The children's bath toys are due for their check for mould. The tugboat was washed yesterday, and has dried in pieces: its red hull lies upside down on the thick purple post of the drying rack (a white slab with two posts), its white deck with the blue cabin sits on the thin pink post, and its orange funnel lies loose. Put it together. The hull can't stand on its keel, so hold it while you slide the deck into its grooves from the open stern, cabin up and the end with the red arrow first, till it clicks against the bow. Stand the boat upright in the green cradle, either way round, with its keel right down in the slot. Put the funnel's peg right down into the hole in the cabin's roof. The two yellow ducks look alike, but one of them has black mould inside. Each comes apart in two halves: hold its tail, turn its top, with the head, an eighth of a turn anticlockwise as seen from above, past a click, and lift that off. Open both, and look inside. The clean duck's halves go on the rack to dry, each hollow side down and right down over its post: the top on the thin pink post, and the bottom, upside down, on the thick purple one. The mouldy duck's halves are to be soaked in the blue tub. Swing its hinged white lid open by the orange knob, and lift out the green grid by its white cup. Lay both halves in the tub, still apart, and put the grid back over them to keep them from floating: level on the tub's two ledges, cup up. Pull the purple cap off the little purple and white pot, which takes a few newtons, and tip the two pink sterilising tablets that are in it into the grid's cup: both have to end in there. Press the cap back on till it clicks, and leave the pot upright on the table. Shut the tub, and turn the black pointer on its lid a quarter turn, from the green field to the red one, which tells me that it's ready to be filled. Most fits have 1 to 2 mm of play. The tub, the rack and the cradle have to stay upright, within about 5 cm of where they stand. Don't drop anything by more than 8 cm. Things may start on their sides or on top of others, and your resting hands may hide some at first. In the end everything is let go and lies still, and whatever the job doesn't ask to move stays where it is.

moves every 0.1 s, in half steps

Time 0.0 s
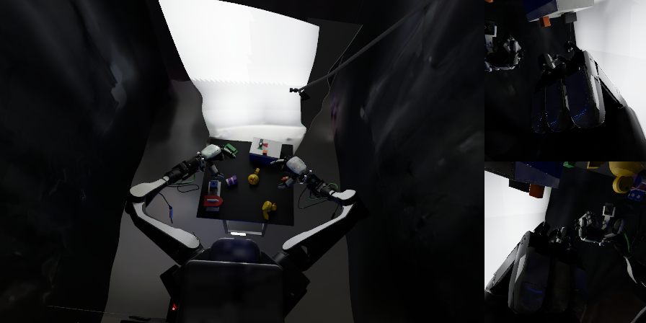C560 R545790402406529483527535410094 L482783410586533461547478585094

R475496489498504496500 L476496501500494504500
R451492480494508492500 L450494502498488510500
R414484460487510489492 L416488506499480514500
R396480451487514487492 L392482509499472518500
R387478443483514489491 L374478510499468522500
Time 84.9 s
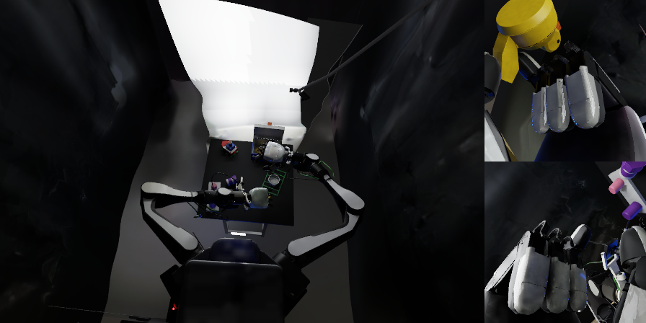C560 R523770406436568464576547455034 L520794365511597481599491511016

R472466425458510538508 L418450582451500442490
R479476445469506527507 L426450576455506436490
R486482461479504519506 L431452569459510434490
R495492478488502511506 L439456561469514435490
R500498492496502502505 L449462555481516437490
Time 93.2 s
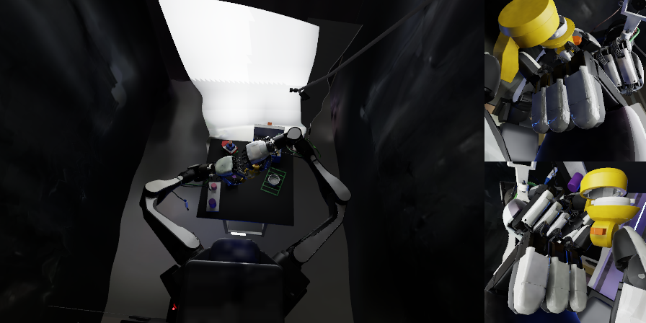C560 R518757393493582443600509501021 L503772386566545440563423512016

R531466517
R519478511
R508490506
R502496502
R500494502
R500494502
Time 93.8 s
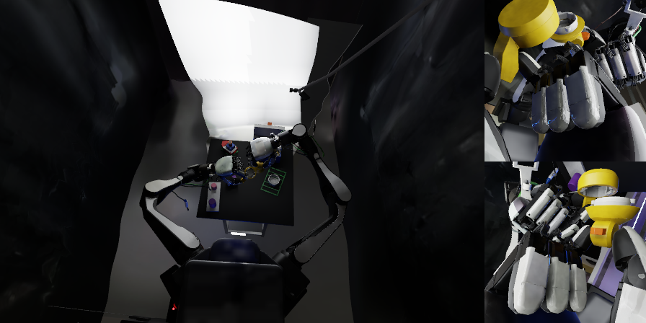C560 R521754395493582443600509500021 L503772386566545440563423512016

R500496502
hold
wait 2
L476488509502494500490
L455474518504488502490
R480516499494514500490 L425458530506480502490
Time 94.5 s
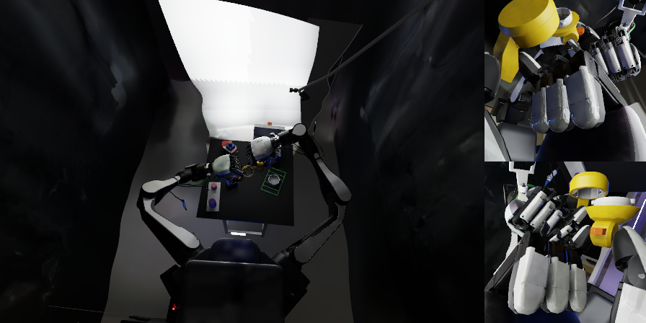C560 R520754395491581443600509498021 L499769387569545443562423514016

R458532498488528501490 L406446539510472502490
R432554497482548503490 L392436541512468501490
R416568498478560503490 L386432541512468503490
R404576499474566507490 L384432542512468503490
R398578499472568509490 L384430542512468501490
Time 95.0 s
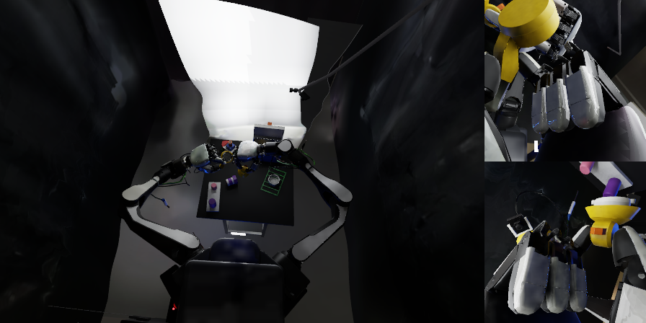C560 R500766396459568439587509452021 L475754397580549466558422523016

R394580497471568513490 L382430542512466503490
R390582497475566517490 L382432544512466503490
R386584493475564519490 L394438539510470504490
R383582488473562523490 L407448532510474504490
R393580487477556523490 L431460525508480502490
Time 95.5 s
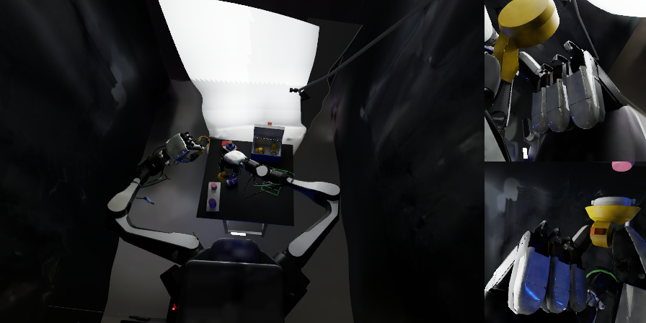C560 R476784398418543463542504409021 L453740405585552489553420529016

R403578489483548521490 L449472518504486502490
R437568487491526512490 L472486509502492502490
R465560484498508504490 L486496505
R488536491 L494500500
R498516500
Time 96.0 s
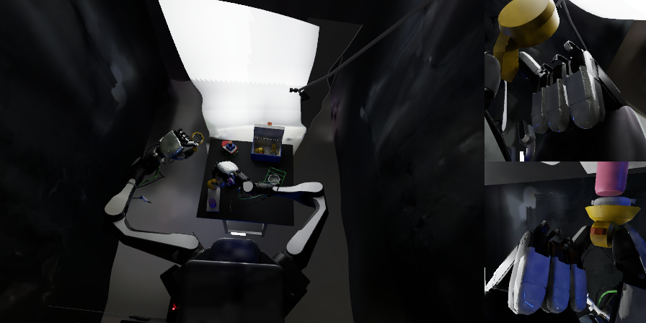C560 R465797396409534475526501404021 L449737407585552493552420531016

hold
hold
hold
hold
R506504504
R512506505498502498490
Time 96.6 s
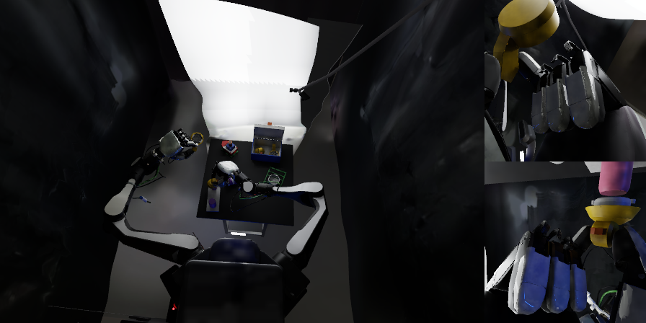C560 R465797396409535476526501403021 L448737407585552493552420531016

R512508503
R508508500
R506510498
R506512496498500498490
R504514498498502498490
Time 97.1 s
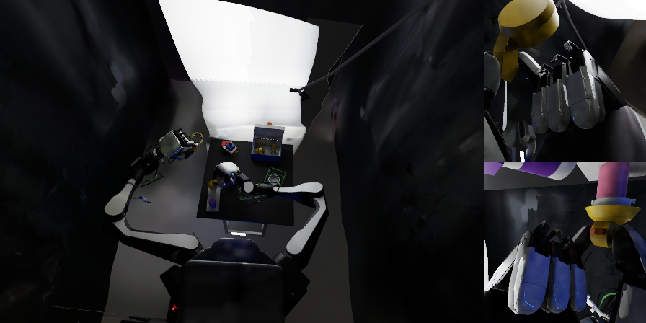C560 R466799396409535476526500403021 L448737407585552493552420531016

R500514500500504498490
R500516500
R498518500500504500490
R500516500
R498508500
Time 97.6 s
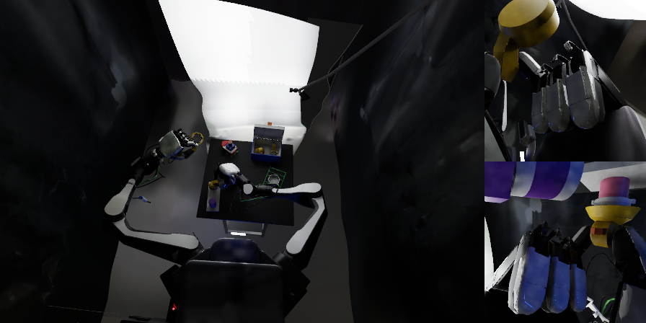C560 R466802396409535479522499403021 L448737407585552493552420531016

hold
hold
hold
R500502498500500498522
R500502500500500498522
R500500500500500500516
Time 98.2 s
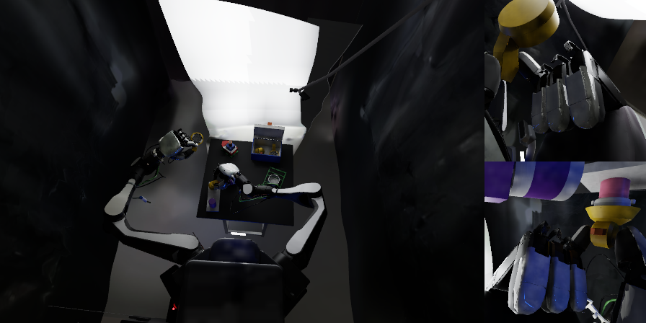C560 R466802396409536479522500403027 L448737407585552493552420531016

R500500500500500500510
R502500500500500500507
R502500500500500500506
R502500500500500500505
R500500498500500500505
R510472502502500500505 L517520481504498510490
R522444505502500500505 L534540462507496522490
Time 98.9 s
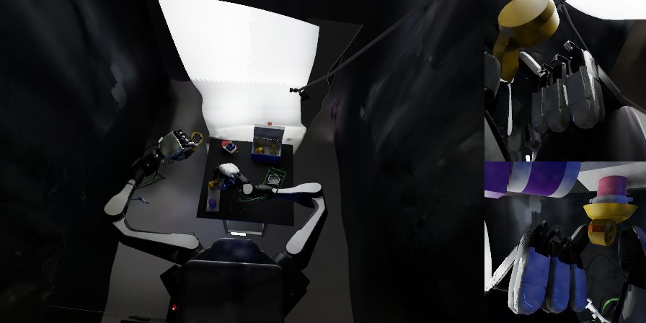C560 R467800395409536478523500403031 L449739406582557499555422529016

R535432510502492500510 L559564431508496534490
R547436516502484498510 L570576417512492543490
R561450517504470490519 L579584400510492548490
R571456521505462486517 L581584396510490548490
R577456520503454482526 L581586400514494549490
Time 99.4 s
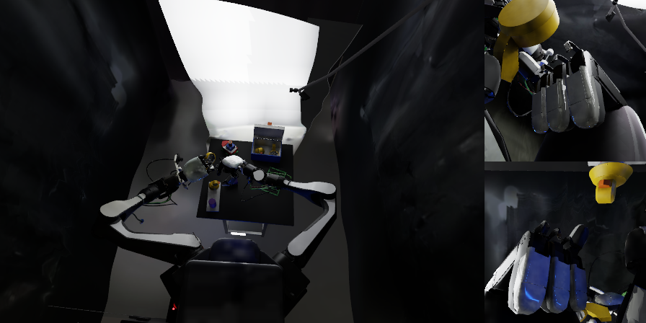C560 R477787396421543456548499412046 L464758390552583519580445524016

R583452520503450478521 L583590402515498553490
R573454517501454480524 L573580426519508557490
R557460511499460482518 L564570447523518559490
R538472506497472486517 L549552478529526559490
R524480505498478490513 L538548490527530559490
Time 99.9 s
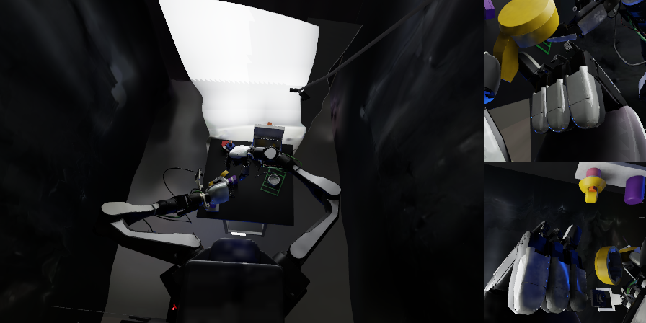C560 R492779399446553434572489432069 L476775379506592540599491507016

R510488502500488494509 L524538509533530559490
R498494500500496498507 L521532517535530558490
R496498500500498500505 L519532521541526560490
R498498500500500500505 L519528525549524560490
L519536519547518556490
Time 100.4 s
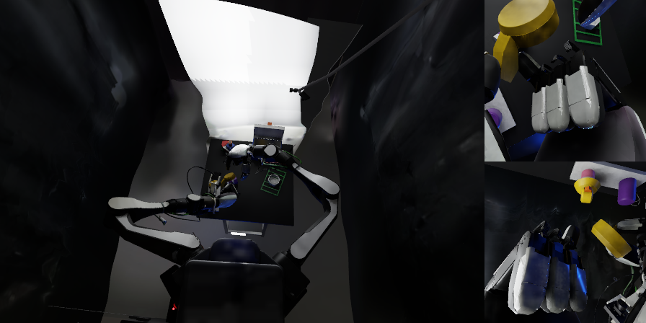C560 R493778399450554432575487435073 L478783385473565571590544494016

L521542517547514554490
L523538517550512544490
L523538515548510534490
L518532509537508522490
L516528503527506513490
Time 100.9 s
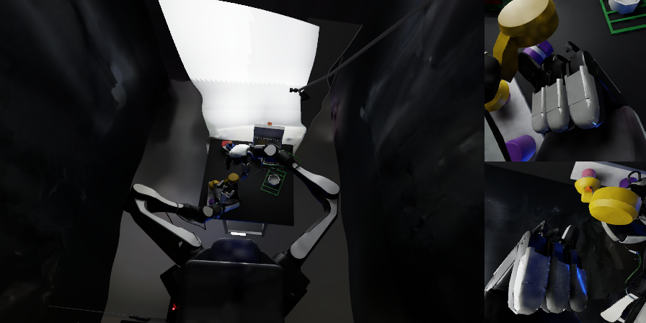C560 R492778399450554432575488435073 L480790389465523591571570510016

L512518499514504505490
L506510500
L504502498
hold
hold
hold
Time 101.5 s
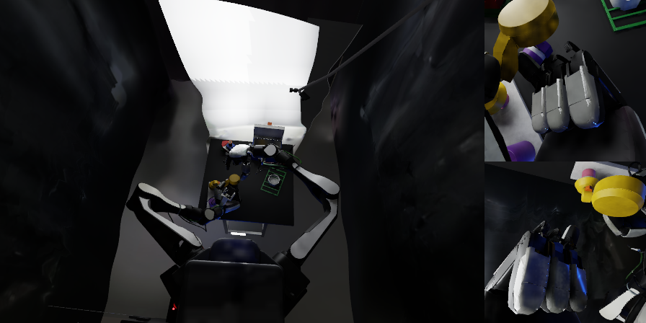C560 R492778399450554432575488435073 L481792390466518592570571512016

hold
hold
R498526494498498502500
R495550488
R497554484
R499546484
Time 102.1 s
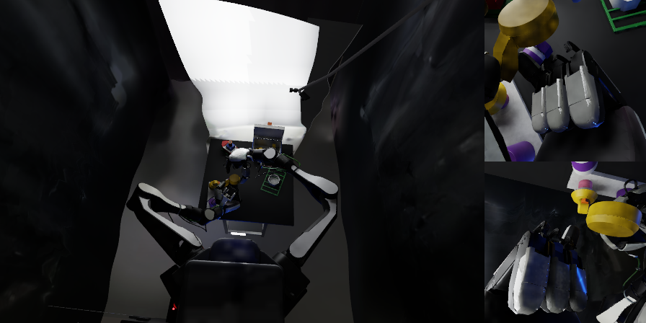C560 R492785397450554432575488435073 L481792390465518592570571512016

R497534488
R498530490
R498520492498500502460
R498510494498500502460
R500504498498500500460
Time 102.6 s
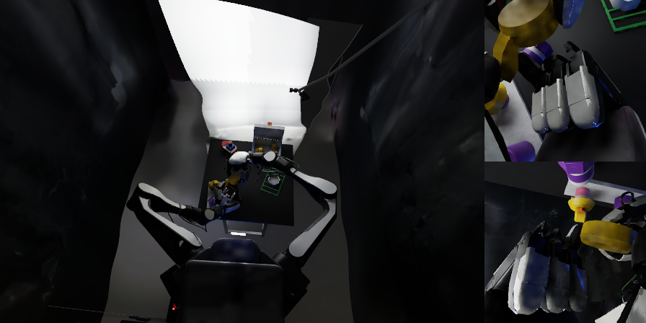C560 R492790396449553432575489435054 L481792390465518592570571512016

R500504498498500500460
R500504498498500500460
R500502498500500500460
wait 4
L500500502500500500525
L500500502500500500525
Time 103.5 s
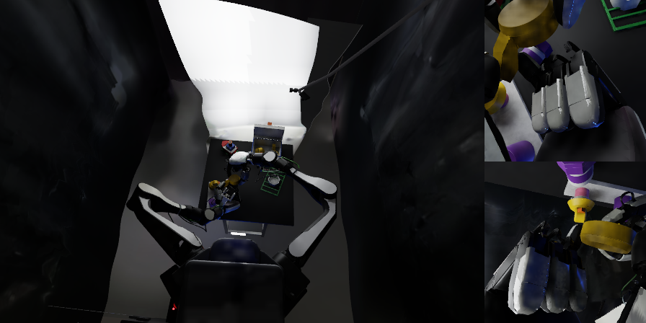C560 R492790396449553432575489435054 L481792389465519592570571512019

L502500500500500500516
L500500500500500500511
L500502500500500500508
L500502500500500500506
L500500500500500500505
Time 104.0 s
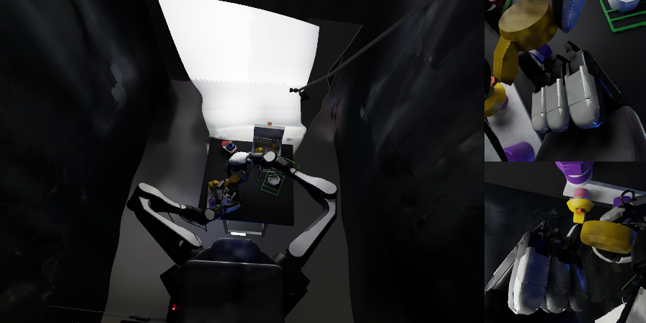C560 R492790396449553432575489435054 L481792389466518592570570512029

L500500500500500500505
L498500500500498500505
L505500472500500500505
L511500441
L503492446492500500500
L490484466486496501500
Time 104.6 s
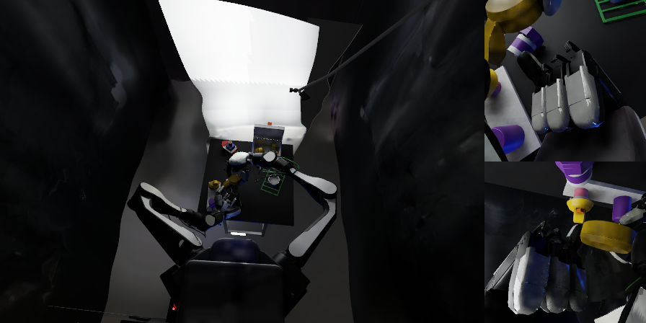C560 R492790396449553432575489435054 L482792382465521591569571510030

L450472508482488497500
L420466538476482495500
L383468566473472489500
L360472579473464481500
R483506479504498502490 L338478590473458477500
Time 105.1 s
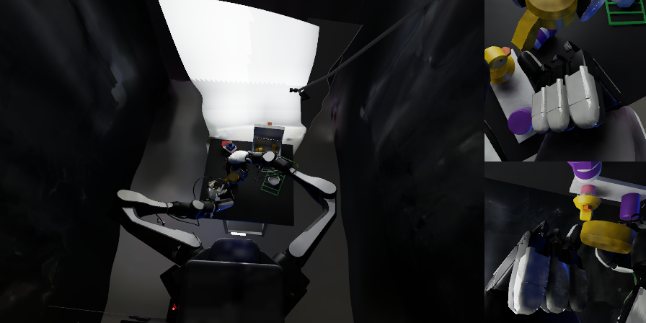C560 R491790397448554434574491434054 L467789388460551576579562500030

R470512455508496506490 L311482603475448475500
R435514439512504509490 L328482594480458469500
R410514426512510509490 L351494577482466463500
R400516417512512501490 L385510558486470463500
R396518411510512498490 L412520546493476470500
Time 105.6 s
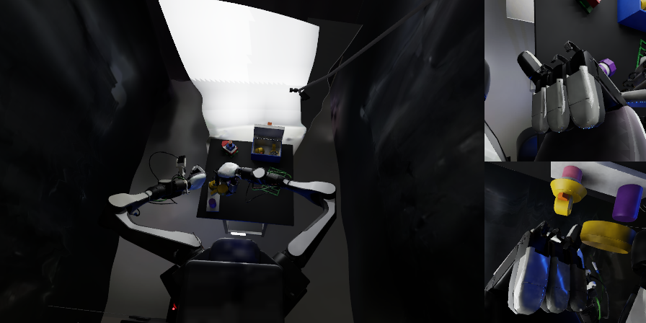C560 R475794383444561443572502431054 L431788407457574551590539520030

R410524428512506491490 L443522529495482478500
R423528434500506492490 L467524518497488484500
R454532460498504496490 L488516507498496492500
R479534487 L498510500
R496524502
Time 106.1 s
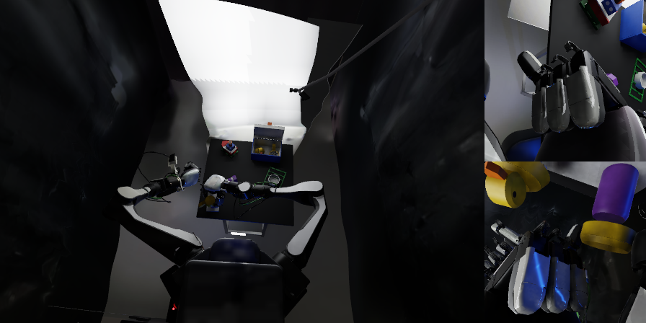C560 R462800371445563445572501430054 L426791410461579547592531525030

R503512512
R500504508
R500502508
R500500506
R500500506
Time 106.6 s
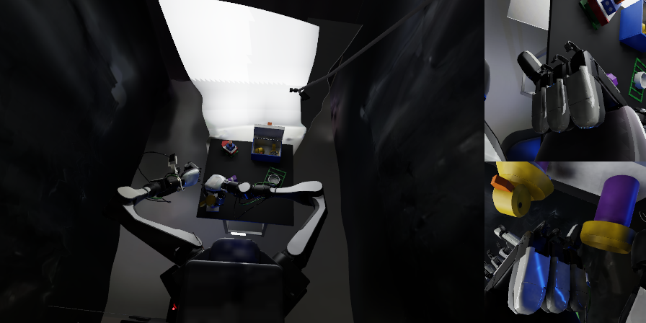C560 R463801373445564446571501429054 L426791410461579547592531525030

R500500504
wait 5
R504500502
R508500502
R508504502
R506506500500500498490
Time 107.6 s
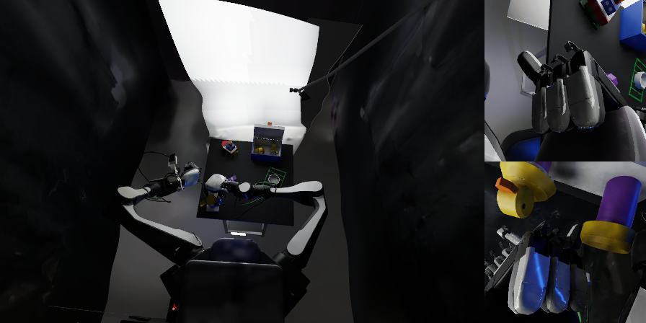C560 R463801373445564447570501429054 L426791410461579547592531525030

R508510498
R506510494496500498490
R504514496498502498490
R500514498
R498516500502502498490
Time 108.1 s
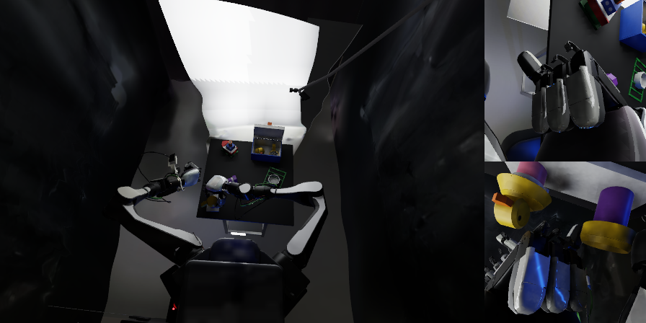C560 R464804373445564447569500428054 L426791410461579547592531525030

R498518500504504498490
R498514500
R500508498
hold
hold
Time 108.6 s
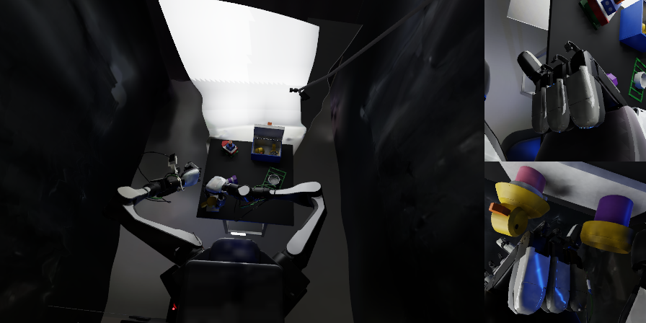C560 R464806373444565449568500427054 L426791410461579547592531525030

hold
R500500500500500500523
R500500500500500500523
R500500500500500500519
R500500500500500500511
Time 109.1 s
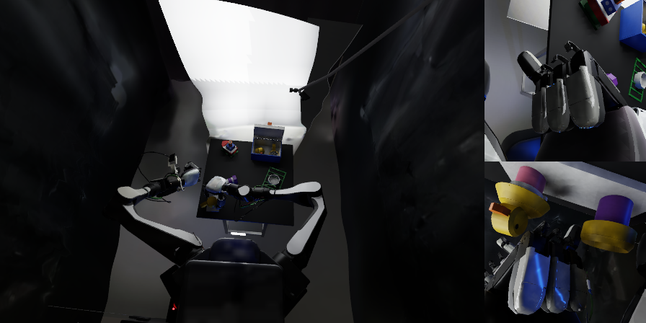C560 R464806373444565449568500427063 L426791410461579547592531525030

R500500500500500500507
R500500500500500500506
R500500500500500500505
hold
R506472508
R513442513
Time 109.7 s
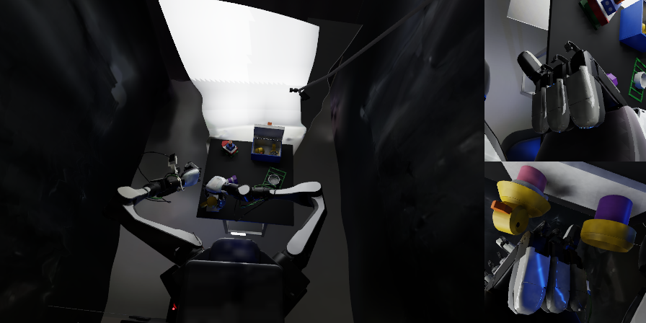C560 R464804373446566448569500427066 L426791410461579547592531525030

R531434523500510494505
R551446530501518484505
R582466538502534466506
R602474543506544454506
R612478545510548447508
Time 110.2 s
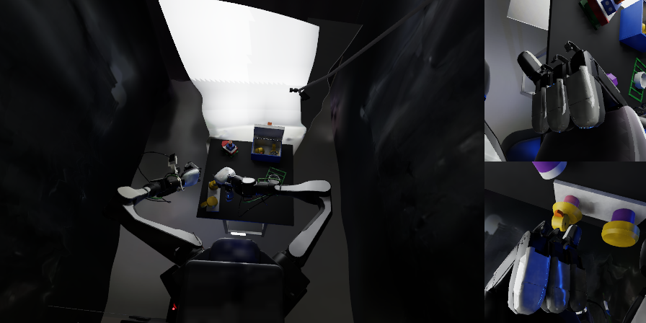C560 R482795382456582464549488414068 L426791410461579547592531525030

R614480545509548445507
R616488549509548443507
R619494550509548443506
R619508550509546443506
R618520548509546443506
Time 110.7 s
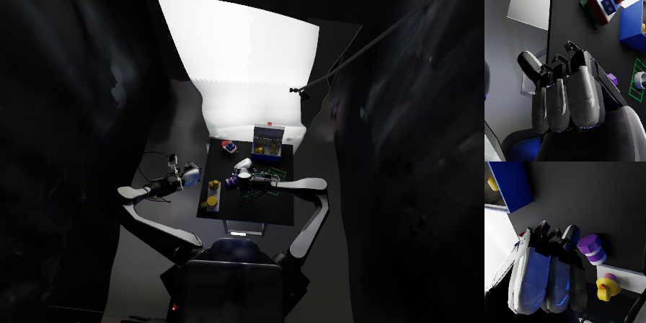C560 R513794394491598484502484401072 L426791410461579547592531525030

R618530548507544446505
R618536546508542448500
R606534543508538456500
R594532540506534460500
R567524529505524470500
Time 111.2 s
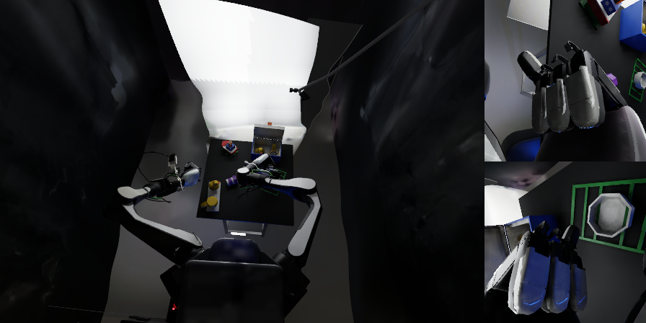C560 R540801405525596487466496406073 L426791410461579547592531525030

R547518520503516478500
R521508511501508488500
R504504504
hold
hold
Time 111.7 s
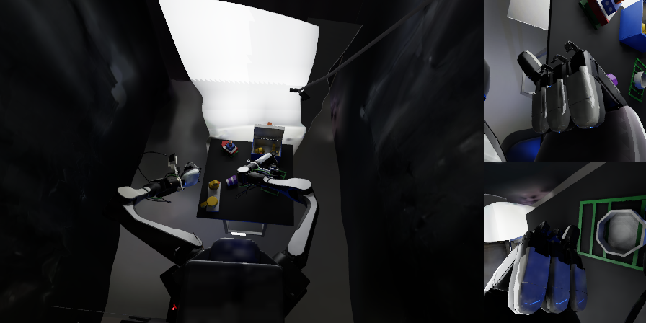C560 R544802407532594487461500408073 L426791410461579547592531525030

hold
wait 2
R502518500
R504534498
R504540498
R502536498
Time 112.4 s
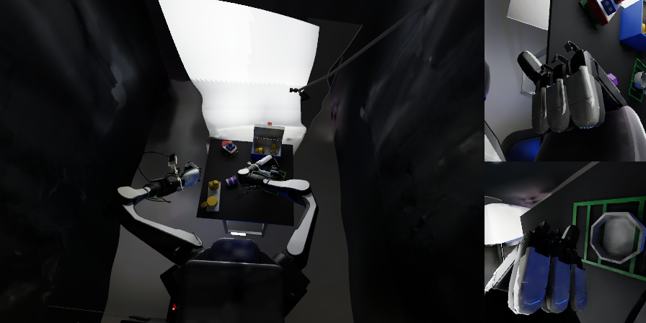C560 R545808407532594486460500408073 L426791410461579547592531525030

R500532498498498502496
R500530498
R500518500500500500482
R498508500500500500483
R498502502500500500460
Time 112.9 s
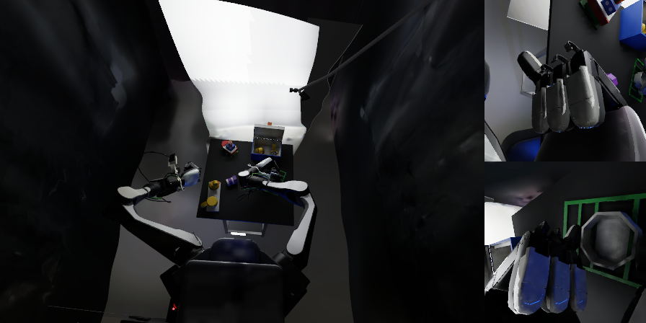C560 R545813406532594486461500408060 L426791410461579547592531525030

R498502500500500500460
R498500500500500500460
R498500500500500500460
R498502500500500500460
hold
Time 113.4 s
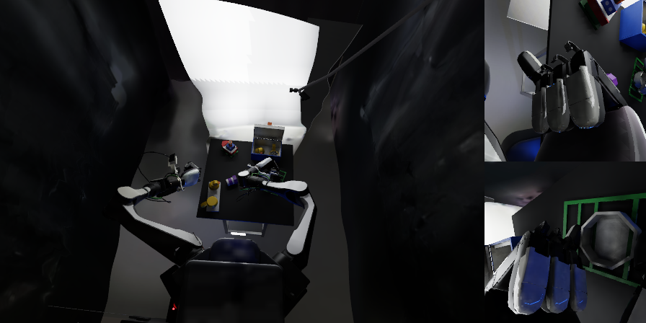C560 R545813406532594486460500408058 L426791410461579547592531525030

hold
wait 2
R500482502
R500462502502500502490
R499426518502486508490
R500396534504472510490
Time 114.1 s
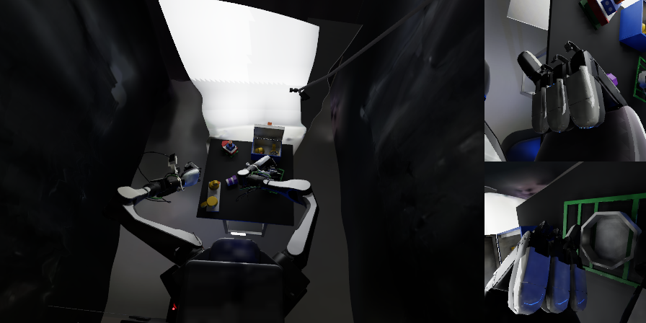C560 R542805408530595488468498405058 L426791410461579547592531525030

R503384554509454516490
R505386566511442518490
R509414566513434515490
R513440563515432513490
R517468557514430509490
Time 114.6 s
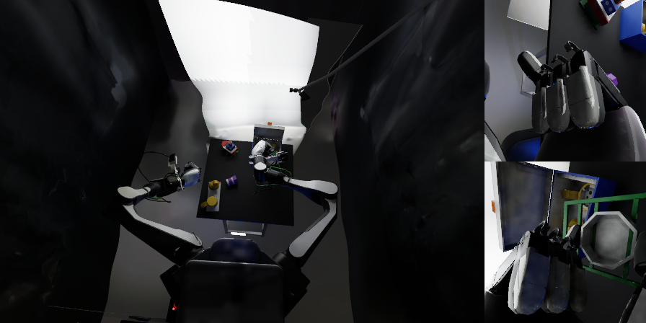C560 R537785423519598511525506403058 L426791410461579547592531525030

R519484553514430507490
R523490555514430501490
R525498557514430499490
R517498563510428492490
R513498567509426480490
